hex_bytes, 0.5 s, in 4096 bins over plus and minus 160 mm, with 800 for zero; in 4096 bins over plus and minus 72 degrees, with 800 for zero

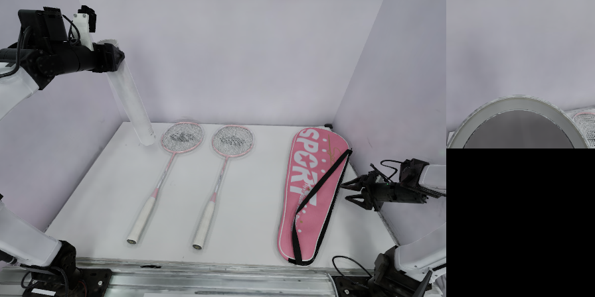R 424 583 448, -55 66 51, -48 -75 45, 45. L -323 205 642, 22 22 95, 97 -2 -23, 65. Camera 658, 1 66 75, 100 -1 0

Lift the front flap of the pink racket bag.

7DE75E9327E78038048495CA6EB8528307CA7F26A7
